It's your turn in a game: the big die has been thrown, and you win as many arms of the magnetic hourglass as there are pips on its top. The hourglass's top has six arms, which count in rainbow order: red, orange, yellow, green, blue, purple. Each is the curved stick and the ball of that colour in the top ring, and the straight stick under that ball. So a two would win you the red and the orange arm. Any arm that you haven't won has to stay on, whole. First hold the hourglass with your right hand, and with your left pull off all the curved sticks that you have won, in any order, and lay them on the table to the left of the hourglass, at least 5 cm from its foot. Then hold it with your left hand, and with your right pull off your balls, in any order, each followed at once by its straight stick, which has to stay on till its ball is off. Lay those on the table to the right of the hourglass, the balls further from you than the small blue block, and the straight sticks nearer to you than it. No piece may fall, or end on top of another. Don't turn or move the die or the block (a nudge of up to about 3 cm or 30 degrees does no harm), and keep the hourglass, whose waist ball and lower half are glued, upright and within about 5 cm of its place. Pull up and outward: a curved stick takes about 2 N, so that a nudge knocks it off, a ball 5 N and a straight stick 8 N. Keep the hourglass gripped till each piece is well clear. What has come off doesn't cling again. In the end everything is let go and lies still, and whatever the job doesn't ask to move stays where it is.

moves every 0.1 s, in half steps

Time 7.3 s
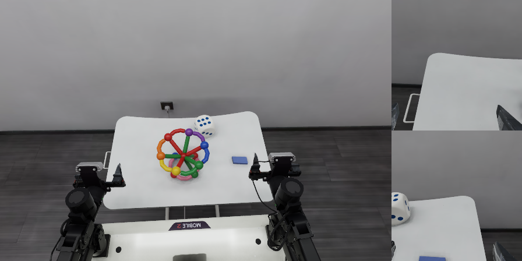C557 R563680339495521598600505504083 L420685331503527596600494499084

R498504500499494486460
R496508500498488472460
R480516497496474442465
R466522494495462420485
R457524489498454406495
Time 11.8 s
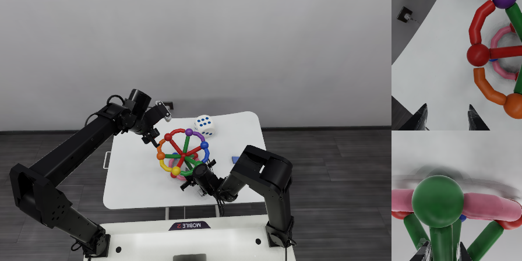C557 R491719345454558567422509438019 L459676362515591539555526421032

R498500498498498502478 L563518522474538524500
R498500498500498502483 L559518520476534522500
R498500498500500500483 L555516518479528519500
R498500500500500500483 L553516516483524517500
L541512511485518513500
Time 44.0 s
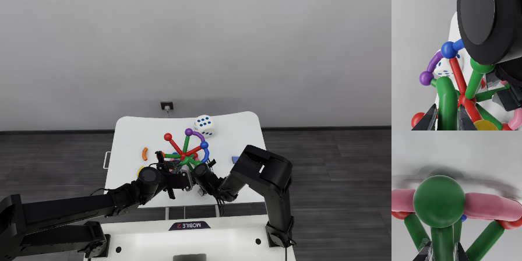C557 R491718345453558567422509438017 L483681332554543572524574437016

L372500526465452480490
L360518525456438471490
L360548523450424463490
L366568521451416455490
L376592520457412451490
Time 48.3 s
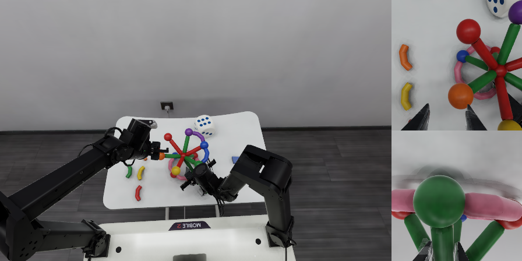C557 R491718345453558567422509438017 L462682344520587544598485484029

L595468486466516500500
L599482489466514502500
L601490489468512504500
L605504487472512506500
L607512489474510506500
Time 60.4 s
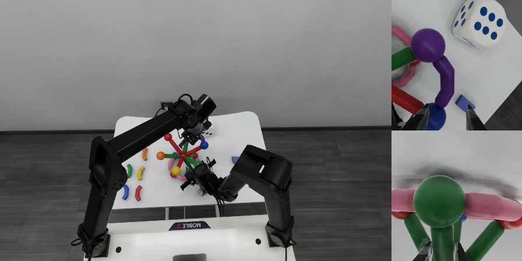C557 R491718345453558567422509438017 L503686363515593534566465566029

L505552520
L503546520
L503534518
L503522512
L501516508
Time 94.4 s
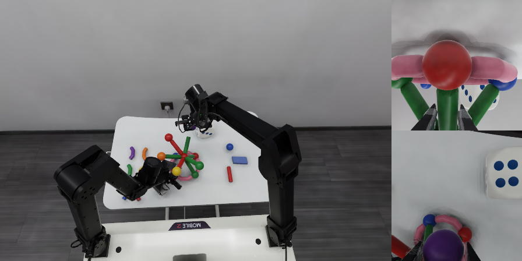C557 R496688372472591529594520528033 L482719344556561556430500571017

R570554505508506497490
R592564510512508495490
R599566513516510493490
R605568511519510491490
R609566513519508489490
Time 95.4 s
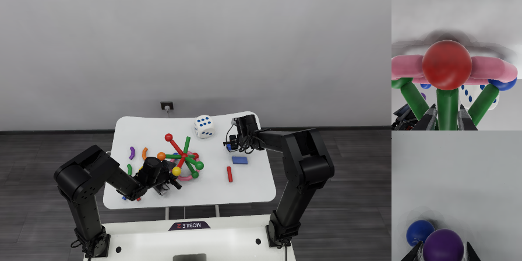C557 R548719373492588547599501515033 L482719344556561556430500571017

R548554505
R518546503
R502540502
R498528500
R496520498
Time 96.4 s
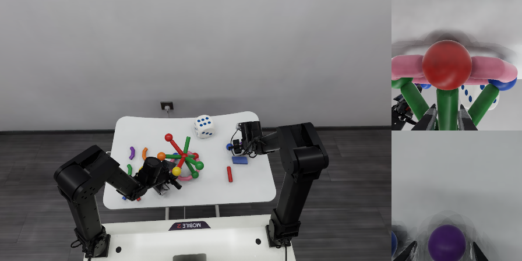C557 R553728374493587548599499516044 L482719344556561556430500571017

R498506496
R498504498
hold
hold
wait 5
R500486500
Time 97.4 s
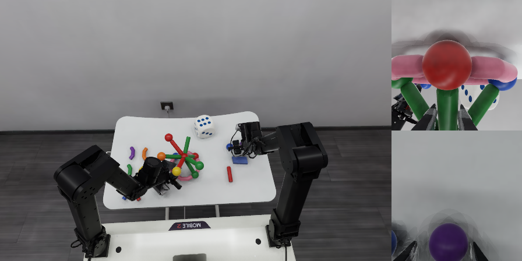C557 R552728373493588548599499516044 L482719344556561556430500571017

R500474500
R496448498
R490432497
R461436485505502508486
R436452474509504515486
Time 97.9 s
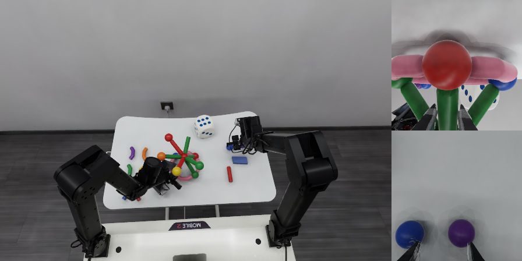C557 R547716372490586550599501516035 L482719344556561556430500571017

R406456462516504529491
R390448465523506540500
R382440468524506554500
R380436470524506564500
R378436468517502569500
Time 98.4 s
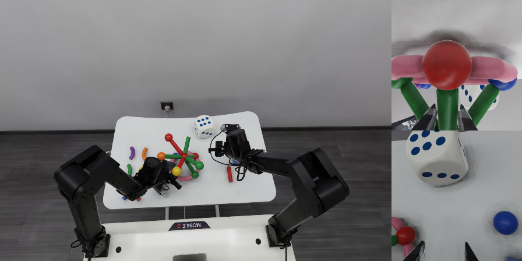C557 R521706362464569563593533517030 L482719344556561556430500571017

R374432468511498571500
R386436470506496561500
R400442471503496548500
R431460481500498530500
R457474489499500516500
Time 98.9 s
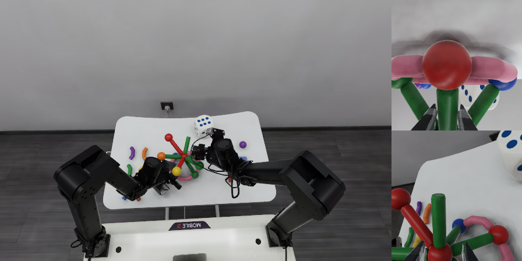C557 R498695354439549562574564522030 L482719344556561556430500571017

R482484501499502508500
R494490506
R498492506
R498492506
R500492506
R500494504
R500494504
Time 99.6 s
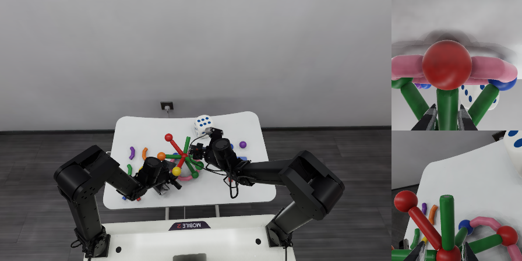C557 R496694354439548562572566521030 L482719344556561556430500571017

R500494504
R500496502
hold
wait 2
R491506509
R485512519
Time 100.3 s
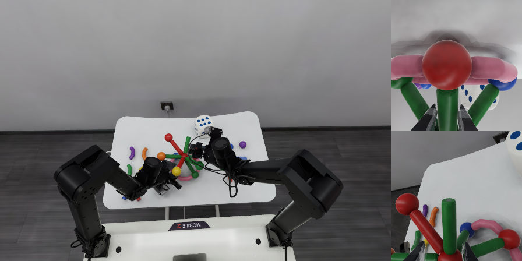C557 R495694356438547563572566521030 L482719344556561556430500571017

R476520528 L500502500
R472522532 L500506500
R474520528 L500504500
R479516521 L500504500
R485510513 L500504500
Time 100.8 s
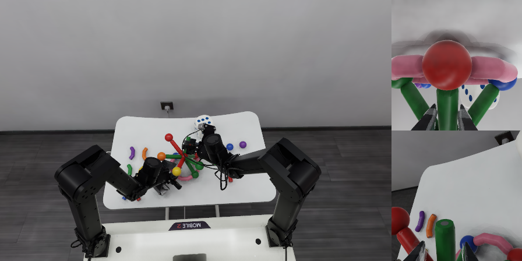C557 R490699362438547563572566521030 L482719344557560556430500571017

R491508507 L500504500
R496504504502500498470 L500504500
R500504502500500498470 L500504500
R500502500500500498483 L500504498
R498502500500500500483 L498504498
R498502498500498500483 L498504498
R500500502 L498504498
R500498506 L498504498
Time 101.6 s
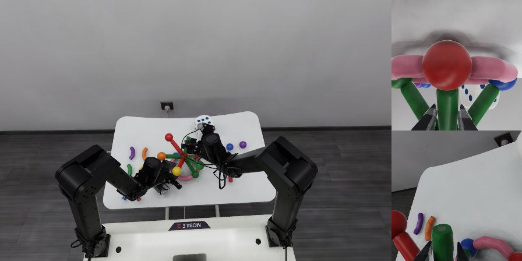C557 R489699363439548563573565521017 L482719344557560556430500571017

R501496508 L498504498
R501494510 L498504498
R501490510 L498504498
R503488514 L498504498
R505484516 L498504498
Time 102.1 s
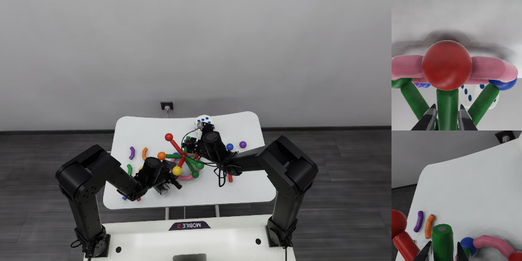C557 R489700363438549561572566521017 L482719344557560557429500571017

R505482520 L498504498
R507474520506504500490 L498504498
R507466522506506500490 L498504498
R507452520508506503490 L498504498
R507438520510506505490 L498504496
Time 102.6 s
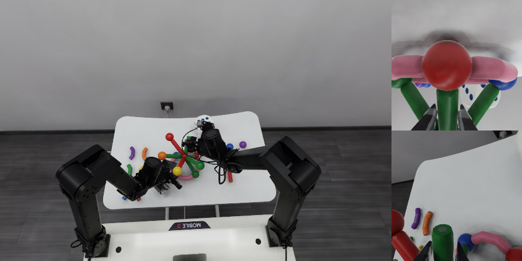C557 R490699363439554558575564519017 L482719344557559557430499572017

R503432522512506507490 L496502496
R498430526513506509490 L494500498
R496436528515506511490 L492504495
R494442528515506511490 L492508495494498502490
R494446528515506511490 L492510495494498504490
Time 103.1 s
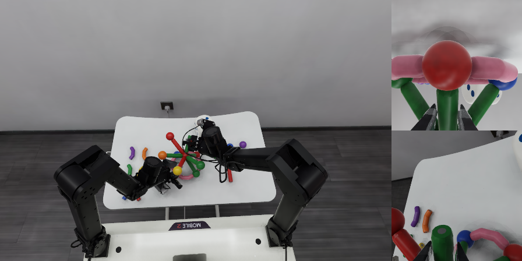C557 R491697363440556558576562519017 L483717344558558557431499572017

R494446528515506513490 L494510494
R494444528517504513490 L494510494
R492444528517504513490 L492510495
R492450524515504511490 L494508496
R503516492 L502496504
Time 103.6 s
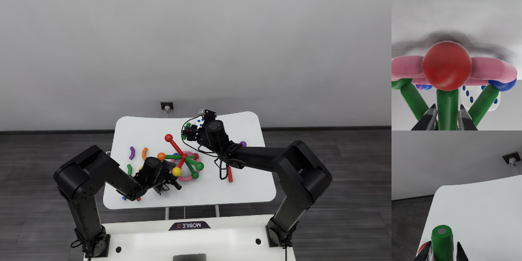C557 R490685369438542567571567524017 L482719343557561555430500572017

R505546480487496491490 L502496502
R503532486490498493490 L502496502
R501516492494498496490 L502496502
R498508496 L502496502
R500504498 L502496502
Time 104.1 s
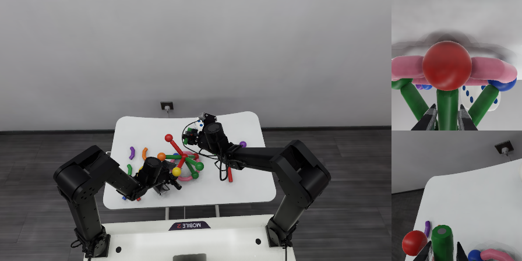C557 R490690367440548564573565521017 L482719343557561555430500572017

L502496502
L502496502
L502496502
L502496502
R511504493498500498490
R523508486496500496490 L502498500
R555520464491502487490
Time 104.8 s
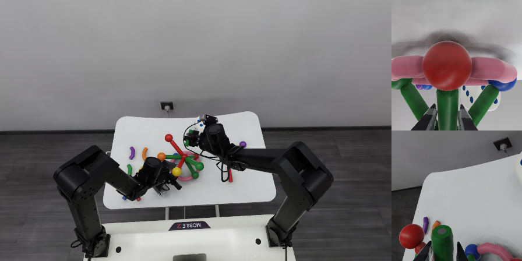C557 R493691365440550562574564520017 L482719343557561555430500572017

R578530447485502479490
R597544432474502466490
R605556423467500456490
R608570413459500447490
R606580407454498441490
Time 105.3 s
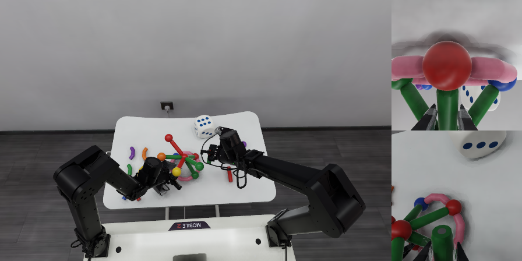C557 R515701348459578548590543507017 L482719343556561555430500571017

R603588403452496437490
R599588402452494437490
R584588409458494445490
R572588411463494453490
R548576435476496470490
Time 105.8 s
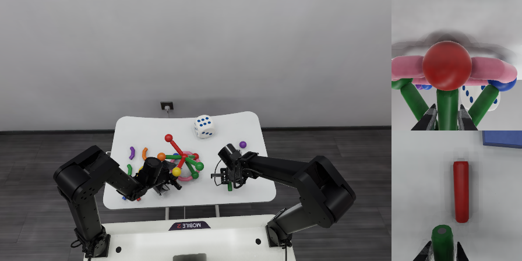C557 R533721328494599516600505504017 L482719343556561555430500571017

R533564456487498481490
R515548483497500492490
R508540495
R506526498
R508516499
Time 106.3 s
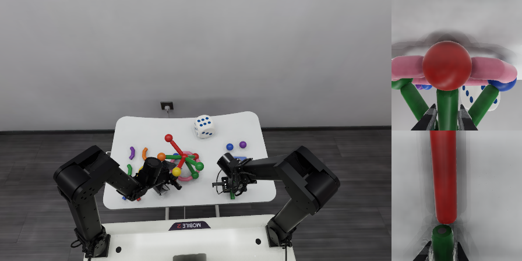C557 R535730324499599513600501505017 L482719343556561555430500571017

R508508497500502498514
R506506496500502498512
R506506494500502498509
R508504495
R509504493
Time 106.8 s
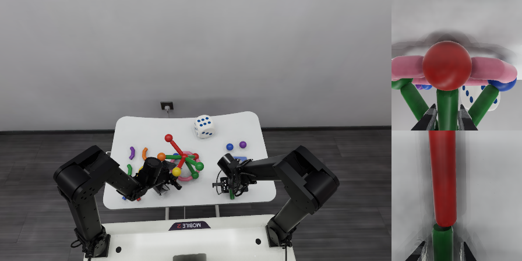C557 R535730324498599514600501505027 L482719343556561555430500571017

R506502494
R506502496
R504502498
hold
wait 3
R500484500
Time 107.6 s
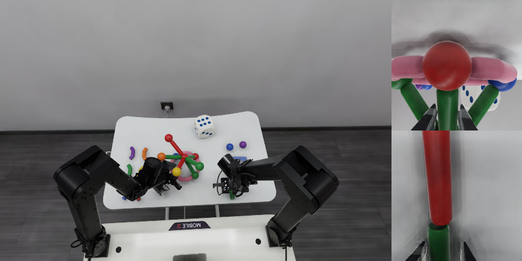C557 R536730323500599513600500505027 L482719343556561556430500571017

R500470500
R489434509500496500519
R481408519500494502519
R464386530500484506511
R456380533499476508500
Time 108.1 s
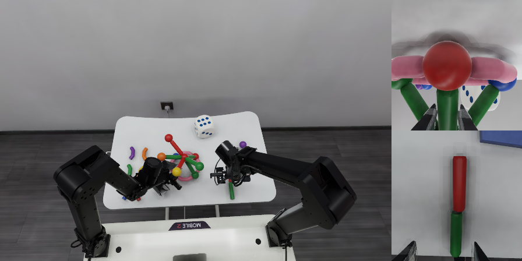C557 R531711329497599515600502509046 L482719343556561556430500571017

R439382538499466512500
R431388541499460514500
R415404548501454516500
R406416552505450518500
R392436557507448520500
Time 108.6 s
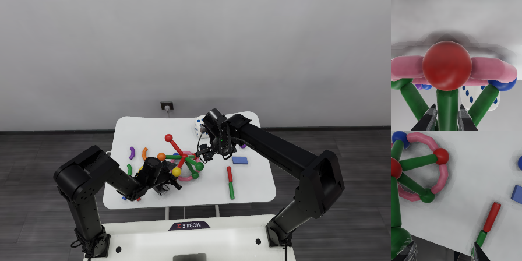C557 R512687343481597515591512540046 L482719343556561556430500571017

R382450560509448521500
R374472562509452519500
R371484564509458517500
R380496558507466515500
R390502551505474512500
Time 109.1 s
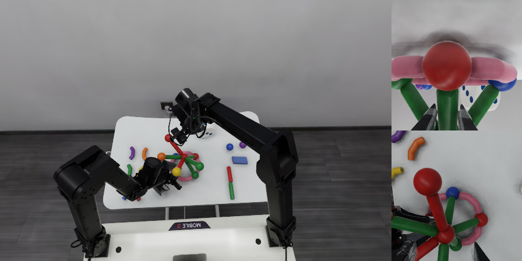C557 R484684360466593512573518566046 L482719343556561556430500571017

R422500533503484510500
R447498518501490508500
R473490508502494506500
R486490501502494504500
R490490497
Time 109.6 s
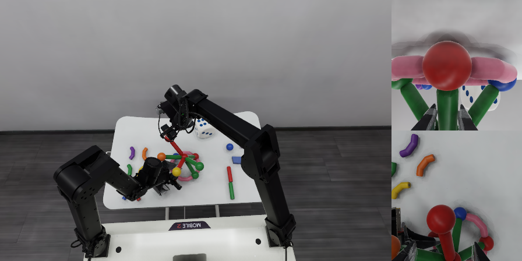C557 R476686364464592512569518570046 L482719343556561556430500571017

R490490497
R492492497
R492492499
R492492499
R494494500
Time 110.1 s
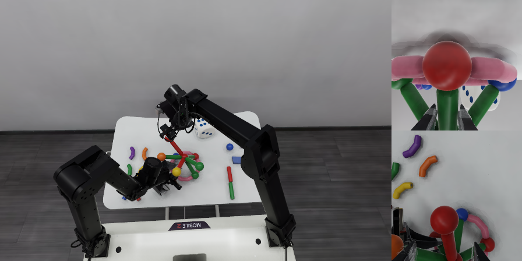C557 R475685363463592511568519571046 L482719343556561556430500571017

R496496500
hold
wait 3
R496512500
R490524499
R486540499 L500502500
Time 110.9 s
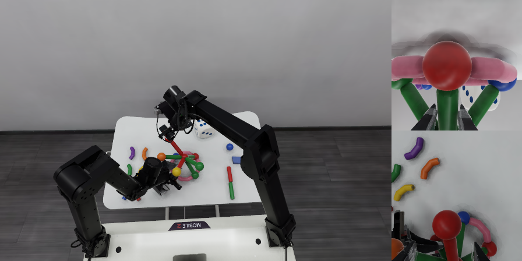C557 R474687363461591512567519572046 L482719343556561556430500571017

R484550501 L500506500
R486548503 L500506500
R488538505 L498504498
R494524504 L498506496
R498518502 L498506496
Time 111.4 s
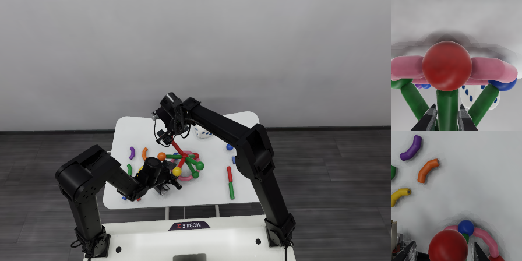C557 R470694364461591511566519573046 L482719344557560556430500571017

R502512500498502498460 L498504496
R502510500498502498460 L498504496
R502508498496500500467 L498504496
R502508496496500500467 L498504496
R502506496498500500467 L498504498
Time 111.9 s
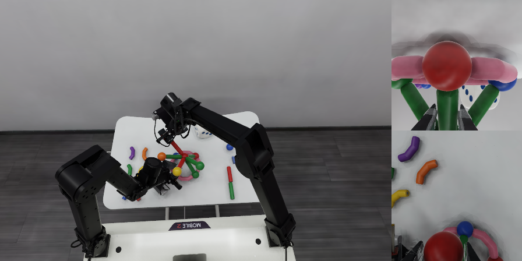C557 R470695364461591512567519572033 L482719344557560556430500571017

R500504498 L498504498
R496502502 L498504496
R494498506 L498504498
R489494509 L498504498
R487486511 L498504498
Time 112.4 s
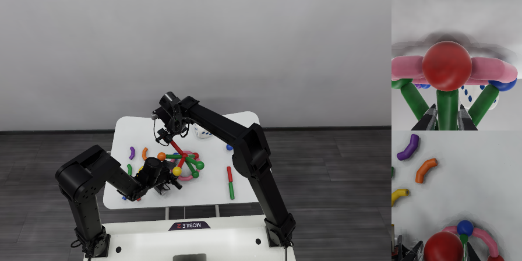C557 R470695365463592510567519572033 L482719344556560557429500570017

R485480513 L498504498
R487464513 L498504496
R487450513506502504490 L500504496
R487446513506502506490 L500502494
R498464502 L500498496
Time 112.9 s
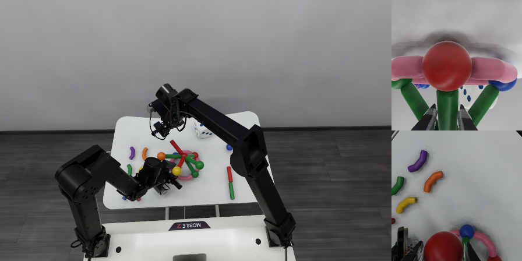C557 R467686367460591512566519572033 L482719344556560557429499570017

R508492497 L500498496
R506500496
hold
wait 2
R516508505
R528516508502504500490
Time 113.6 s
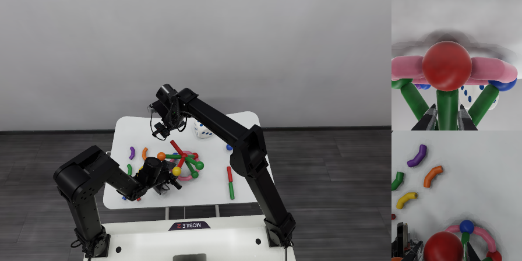C557 R469688366462592509567520571033 L481719344556561556429499571017

R551526517506510500490
R566526530512516503490
R584536540516522501490
R591542542518526499490
R605544547518532497490
